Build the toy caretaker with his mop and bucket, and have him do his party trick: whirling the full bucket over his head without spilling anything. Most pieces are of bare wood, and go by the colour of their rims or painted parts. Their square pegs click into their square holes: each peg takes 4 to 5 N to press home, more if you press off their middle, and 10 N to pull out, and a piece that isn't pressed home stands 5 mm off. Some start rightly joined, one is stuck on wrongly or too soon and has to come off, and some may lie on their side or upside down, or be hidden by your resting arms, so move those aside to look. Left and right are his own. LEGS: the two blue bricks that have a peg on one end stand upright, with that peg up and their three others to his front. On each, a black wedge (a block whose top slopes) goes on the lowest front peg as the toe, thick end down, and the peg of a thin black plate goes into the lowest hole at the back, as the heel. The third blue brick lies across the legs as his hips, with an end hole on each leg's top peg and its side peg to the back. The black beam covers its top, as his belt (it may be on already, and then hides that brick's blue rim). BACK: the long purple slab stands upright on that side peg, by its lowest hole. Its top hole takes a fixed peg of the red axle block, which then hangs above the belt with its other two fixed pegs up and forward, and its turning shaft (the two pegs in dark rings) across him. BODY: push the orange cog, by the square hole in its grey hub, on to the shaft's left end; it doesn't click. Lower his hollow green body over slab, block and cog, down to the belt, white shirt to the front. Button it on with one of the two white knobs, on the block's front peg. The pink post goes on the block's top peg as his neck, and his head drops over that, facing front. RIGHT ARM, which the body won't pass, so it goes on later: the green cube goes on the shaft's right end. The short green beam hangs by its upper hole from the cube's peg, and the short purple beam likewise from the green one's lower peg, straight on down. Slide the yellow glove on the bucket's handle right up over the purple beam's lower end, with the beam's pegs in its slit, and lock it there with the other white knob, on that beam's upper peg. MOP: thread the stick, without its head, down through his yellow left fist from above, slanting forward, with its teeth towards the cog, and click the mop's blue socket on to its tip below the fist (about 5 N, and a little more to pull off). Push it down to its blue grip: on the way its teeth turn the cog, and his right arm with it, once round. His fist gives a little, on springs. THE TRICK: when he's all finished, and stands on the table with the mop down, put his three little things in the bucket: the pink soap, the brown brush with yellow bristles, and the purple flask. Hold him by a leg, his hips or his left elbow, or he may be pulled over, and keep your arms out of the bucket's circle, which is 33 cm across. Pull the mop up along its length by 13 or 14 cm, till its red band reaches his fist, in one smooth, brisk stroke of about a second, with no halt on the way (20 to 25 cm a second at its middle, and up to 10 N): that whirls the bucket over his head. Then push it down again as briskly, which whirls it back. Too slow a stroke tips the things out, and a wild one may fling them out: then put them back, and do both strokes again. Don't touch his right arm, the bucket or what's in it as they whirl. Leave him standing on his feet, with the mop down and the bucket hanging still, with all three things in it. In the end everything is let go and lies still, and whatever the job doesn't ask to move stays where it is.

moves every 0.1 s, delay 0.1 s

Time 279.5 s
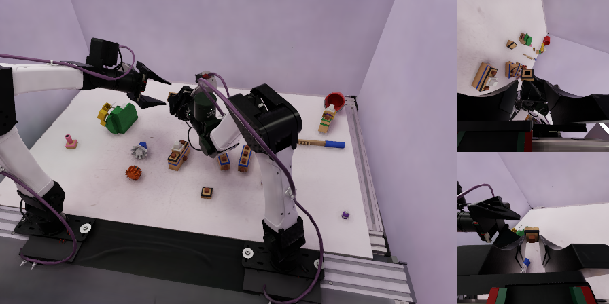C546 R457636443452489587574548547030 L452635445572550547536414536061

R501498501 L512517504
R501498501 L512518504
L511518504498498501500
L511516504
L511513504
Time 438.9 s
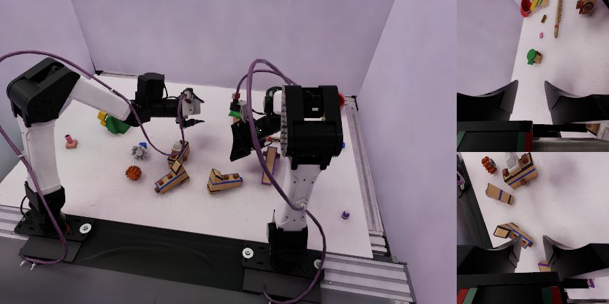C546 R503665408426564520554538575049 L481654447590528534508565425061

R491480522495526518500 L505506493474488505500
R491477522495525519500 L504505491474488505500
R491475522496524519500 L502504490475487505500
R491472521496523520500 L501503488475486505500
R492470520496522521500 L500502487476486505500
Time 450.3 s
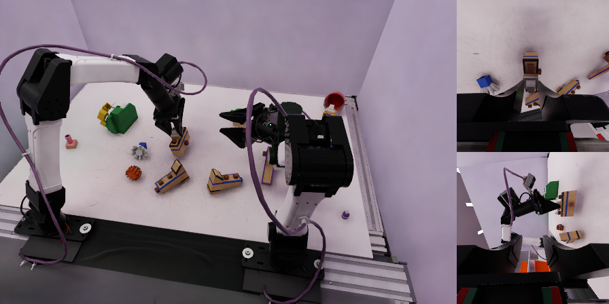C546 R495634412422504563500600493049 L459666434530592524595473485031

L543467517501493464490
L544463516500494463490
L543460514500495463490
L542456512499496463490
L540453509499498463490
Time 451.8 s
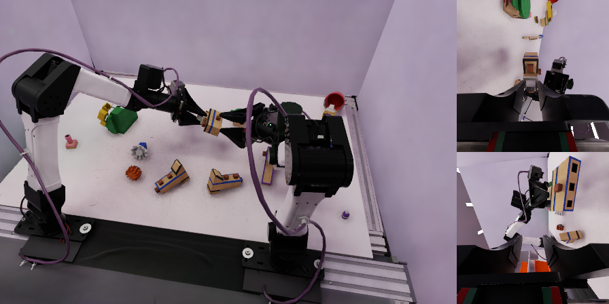C546 R495634412422504563500600493049 L481651436593535514534406508031

L489448465499523470490
L483454461500524474490
L480460461501524478490
L480467463502522483490
L485473472503518487490
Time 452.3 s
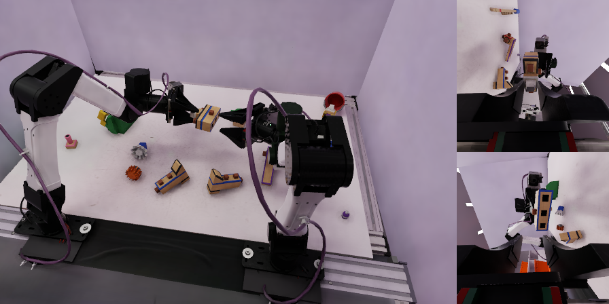C546 R495634412422504563500600493049 L477641426599510495510401509031

R495500504500500500512 L490480480503513491490
R492501507500500500512 L494485487503509494490
R489501509500500500509 L495489491502506496490
R488501511 L496491494502505498490
R488499512 L496492495502504498490
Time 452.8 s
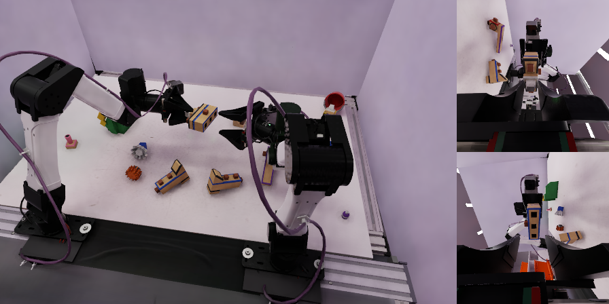C546 R494635413422505563500600492061 L476637422599504487505400507031

R489496513 L497493496502504498490
R490495513 L497493496501503498490
R489496512 L497493496501503498490
R492496511 L497493496502503498490
R494496509 L497493496502503498490
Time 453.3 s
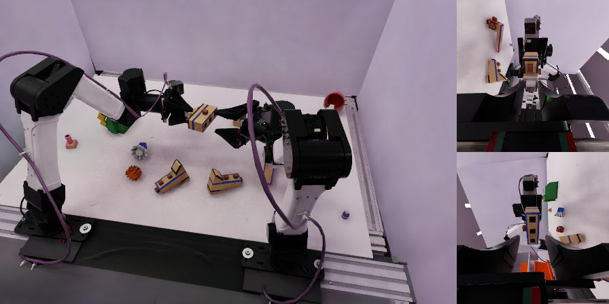C546 R491636415422505563500600492061 L476637422599503487504400507031

R496496507 L497494496502503498490
R496496506 L497494496502503499490
R496496506 L497494496502503499490
R495497506 L497494496501503499490
R495497505 L497494496501503499490
R495496505 L497494496501503499490
R495496505 L497494496501503499490
R496496505 L497494496501503499490
R495496505 L497494497501503499490
R495496505 L498494498
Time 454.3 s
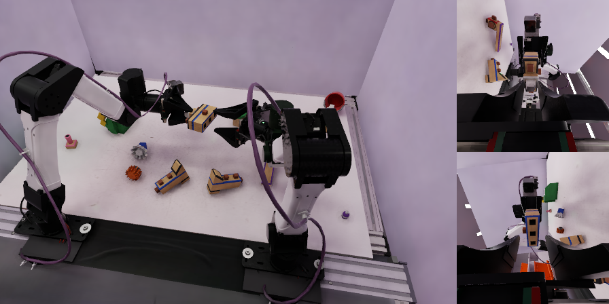C546 R491636416423505563500600492061 L475637421599503485504400507031

R495496505 L498494499
R495496505 L499494499
R495496505 L500494500
R496497504 L500494500
R498499503 L500494500
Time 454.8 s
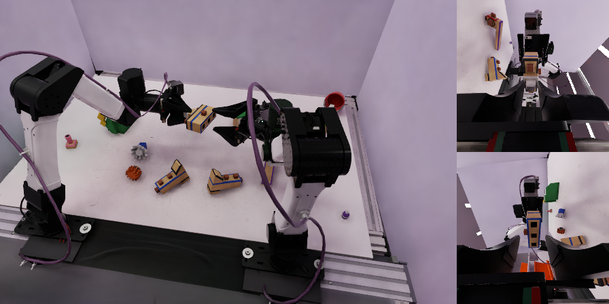C546 R490635416422505563500600493061 L475637421599503484504400507031

L500494500
L500494500
L500494500
L500494500
L500494500
L500495501
L500495500
L500495500
L500495501
L500495501
L500495501
L500495501
L500495501
L501495500
L501495500
L501495500
L501495500
L501495500
L501495500
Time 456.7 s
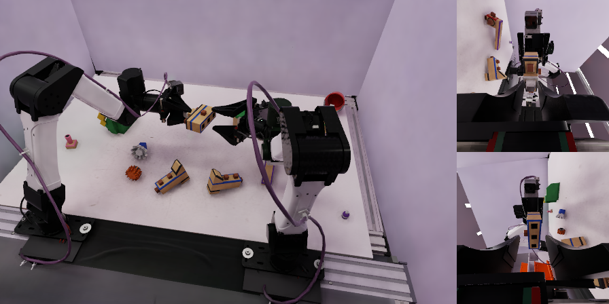C546 R490635417423505563500600493061 L475637421599503484504400507031

L501497501
L501498501
hold
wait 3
R495500506501500500500
R490499511501501500500
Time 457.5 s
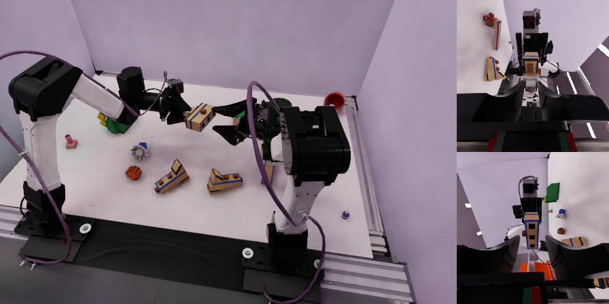C546 R490635417423505563500600493061 L475636421599503484504400506031

R487499514
R489498513
R492498511
R494499510
R494500509
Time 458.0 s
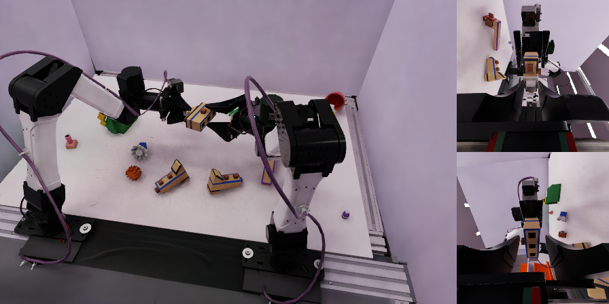C546 R485635421422504563500600493061 L475635421599503484504400506031

R494500508
R494499508
R495499506
R497499504
R500499503
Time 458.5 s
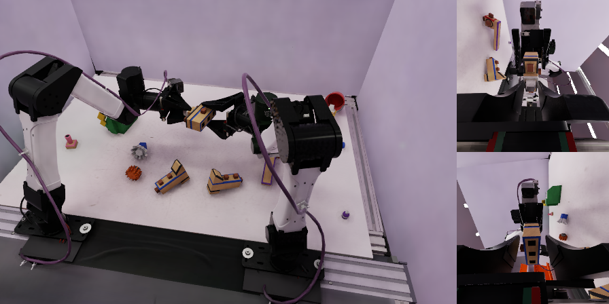C546 R482635424423505563500600493061 L475635421599503484504400506031

R501499502
hold
hold
R501500501501501500460
R501500500501501500460
R501500500501501500469
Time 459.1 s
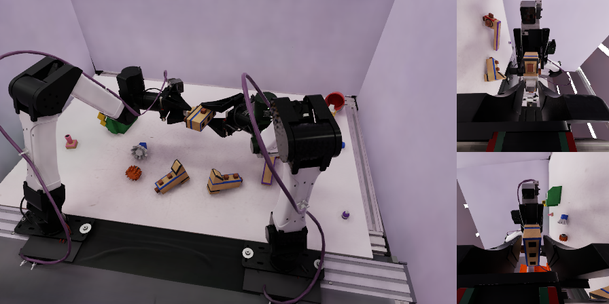C546 R482635424423504564500600494031 L475635421599502484503400506031

R501500500501501500489
R501501500500501499489
R501501500500500499489
hold
hold
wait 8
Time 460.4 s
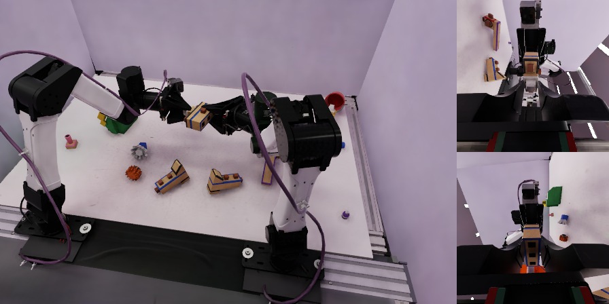C546 R482635424423504564500600494031 L475635421599502484503400506031

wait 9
R502499500501501501490 L498502503500499500490
R503497500 L496503505
R504496501 L495503506500498500490
R505495501501502502490 L493504509501497500490
R507493501501502503490 L491504511501496500490
R508492502502503503490 L490505513501495500490
R508492502502503503490 L490505513501495500490
R508492502501503503490 L490505512501496500490
R508492502502503503490 L490505512501496500490
R508492502502503503490 L490505512501496500490
R508492502502503503490 L490505512501496500490
R508492502501503503490 L490505512501496500490
R508492502501503503490 L490505512501496500490
R508492502502503503490 L490505512501496500490
R508492501502502503490 L490504512501496500490
R508495500501502503490 L489503514501495500490
R508497499500502502490 L488502517501494500490
R508499499499501502490 L487501518501493499490
R509501498 L486499520502493499490
R509504497497501501490 L485498522502492499490
R509505497497501501490 L485497523502492499490
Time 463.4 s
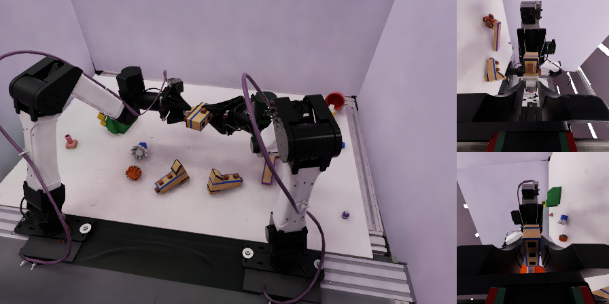C546 R482635424423505564501600494031 L475635421599502484503400506031

R509505497497501501490 L485497522502492499490
R508505496497500501490 L487497519502493499490
R500504493497498502490 L499497504502498499490
R498502493498497502490 L504497496
R498502493498498502490 L505497495
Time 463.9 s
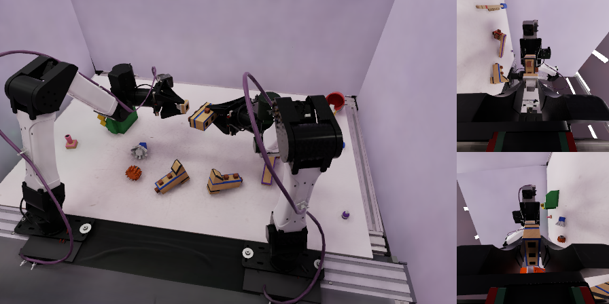C546 R485636425425506566501600493031 L469635429600502494503400506031

R498501494498498502490 L505497494
R498501494498498502490 L505497494
R498501494498498502490 L505497494
R498501494498498502490 L505497494
R498501494498498502490 L505497494
R498501494498498502490 L504497494
R498501494498498502490 L503497495
R499499496498499502490 L502498498
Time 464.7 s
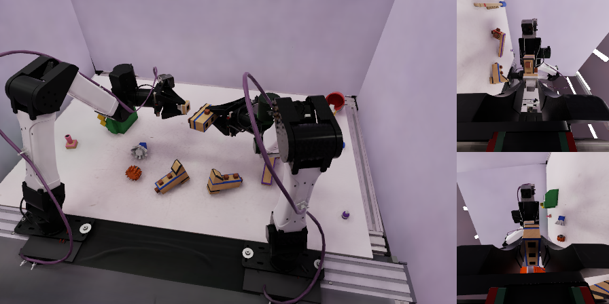C546 R485637424424507565502600492031 L470635428600502493502400505031

R499497498 L501498499
R499496499 L501498499
R499497499 L500498499
R499498499 L500498499
R499498499 L500498499
